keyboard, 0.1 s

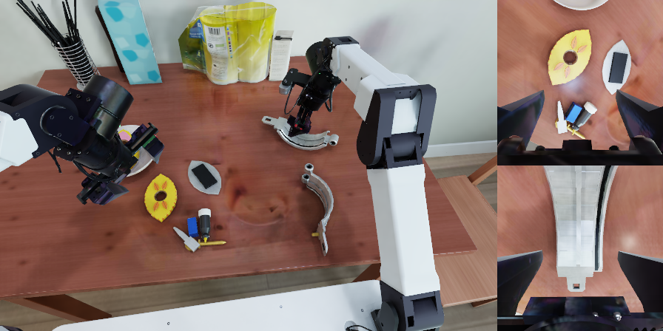R 132 565 562, -30 95 7, -38 -5 -92, 84. L -211 454 314, 8 94 32, 68 -29 68, 75. Camera 623, 0 80 60, 100 0 0

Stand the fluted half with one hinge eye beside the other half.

R> a1 f5 L> x1
